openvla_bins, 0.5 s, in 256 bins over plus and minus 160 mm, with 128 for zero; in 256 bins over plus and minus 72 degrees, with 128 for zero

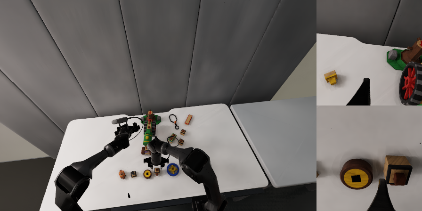R -9 372 919, 3 75 66, 100 0 -4, 45. L -181 124 936, -6 -24 97, 97 -25 -1, 69. Camera 1007, -3 -65 -76

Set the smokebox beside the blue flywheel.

130 149 148 129 127 128 116 128 128 128 128 128 128 178
